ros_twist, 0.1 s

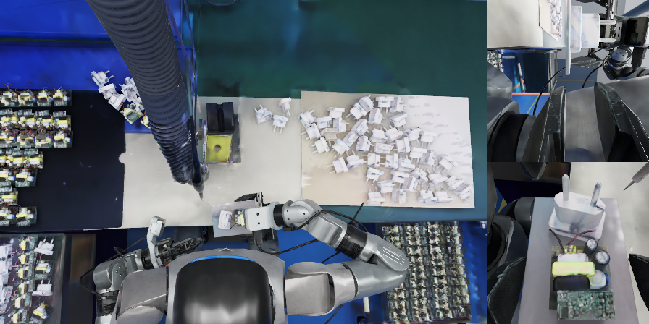R 110 -39 86, -9 78 -62, 99 11 -1, 80. L 56 64 89, 30 -95 -1, 1 -1 100, 18. Camera 151 9 851, 13 -7 -99, -1 -100 7

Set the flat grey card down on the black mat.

right_twist: {linear: {x: -0.002, y: 0.006, z: 0.000}, angular: {x: 0.00, y: 0.00, z: 0.00}}
right_gripper: {position: 0.067}
left_twist: {linear: {x: 0.000, y: 0.000, z: 0.000}, angular: {x: 0.00, y: 0.00, z: 0.00}}
left_gripper: {position: 0.018}
